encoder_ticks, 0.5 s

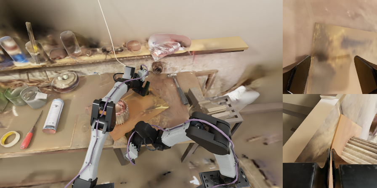R joints 59 119 56 27 -13 -89, 261 135 13, 21 80 -56, 31 49 82, 3. L joints -22 155 137 -28 28 17, 575 6 24, 40 -66 -63, -80 -59 12, 84. Camera -94 65 807, 63 -4 -78, -10 -99 -3
2718,3399,2688,2361,1898,1033,3,1800,3809,3607,1728,2367,2240,84

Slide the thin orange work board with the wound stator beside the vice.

2715,3382,2660,2340,1919,1050,4,1740,3804,3594,1695,2369,2192,83
